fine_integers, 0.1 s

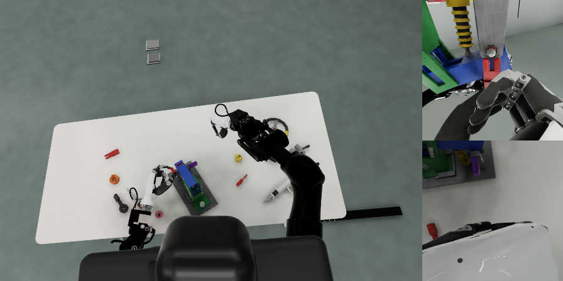R 527 -66 175, -20 40 -90, 93 35 -5, 0, tips -37 136 215, -32 151 202, -40 120 159, -60 125 150, -80 130 142. L 394 116 138, 44 -84 31, 88 47 4, 21, tips 36 126 222, 32 164 207, 41 123 159, 61 128 151, 82 135 145. Camera 22 -29 1224, 41 -1 -91, -6 -100 -2
52698,-6614,17545,-15579,-22311,-3032,0,-3650,13564,21518,-3152,15119,20239,-3956,11995,15863,-6004,12503,15002,-8014,12988,14214,39449,11579,13828,7025,11050,-9023,2056,3630,12555,22196,3205,16360,20708,4096,12272,15919,6133,12783,15105,8172,13455,14456

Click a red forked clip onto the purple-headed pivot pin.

52685,-6586,17538,-15577,-22315,-3035,0,-3636,13565,21521,-3151,15128,20241,-3951,11994,15852,-6004,12503,15002,-8010,12985,14204,39544,11603,13679,7067,11168,-9015,0,3630,12538,22202,3205,16361,20708,4095,12272,15919,6133,12783,15105,8172,13455,14456
